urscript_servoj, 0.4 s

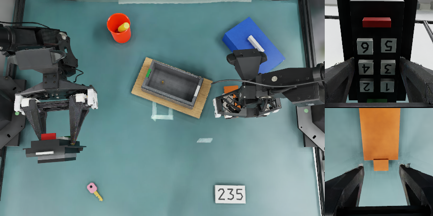R joints -1 -3 48 2 44 82, -1 -201 27, -4 2 -100, 9 -100 -2, 39. L joints 25 1 47 -76 103 139, -94 198 219, -99 -10 2, -10 99 2, 48. Camera -149 -7 769, 21 1 -98, 0 -100 -1
servoj([-0.0163, -0.0550, 0.8349, 0.0348, 0.7713, 1.4300]) # right
rq_move(103) # right
servoj([0.4331, 0.0225, 0.8193, -1.3348, 1.8051, 2.4314]) # left
rq_move(70) # left

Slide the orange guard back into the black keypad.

servoj([-0.0161, -0.0096, 0.8323, 0.0345, 0.7513, 1.4300]) # right
rq_move(101) # right
rq_move(241) # left
